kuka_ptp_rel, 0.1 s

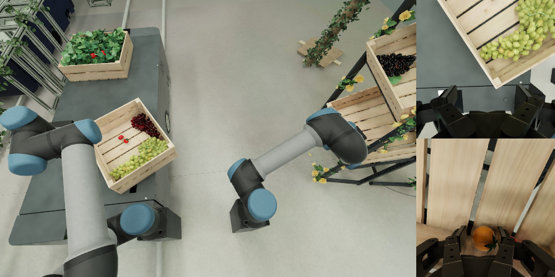R joints -250 -23 77 -172 -103 11, 357 -999 -134, -5 -51 -86, -99 -7 10, 45. L joints -162 -117 116 -88 -91 19, 243 466 319, -1 -2 -100, -2 -100 2, 85. Camera -117 -38 1027, 48 -3 -87, -10 -99 -2

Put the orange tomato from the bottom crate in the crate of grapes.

R: PTP_REL {A1 0.01, A2 -0.04, A3 0.06, A4 0.00, A5 -0.02, A6 0.00}
R: GRIP(4.4)
